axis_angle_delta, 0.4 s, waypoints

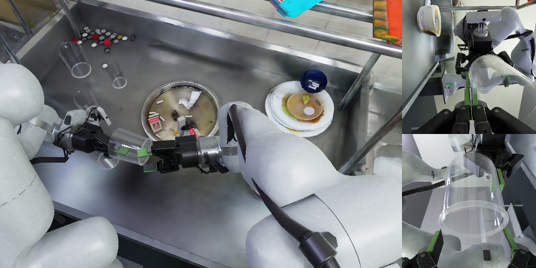R 303 277 248, -46 89 0, 1 1 -100, 88. L 334 355 204, 0 -100 6, 0 6 100, 4. Camera 1 -10 974, 51 18 -84, 33 -94 0

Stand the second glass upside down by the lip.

right position: 2.8 1.8 -0.4; rotation: -0.50 0.84 0.23 1.4
left position: 0.0 0.0 0.1; rotation: 0.12 0.97 0.22 0.2; gripper: 0.0
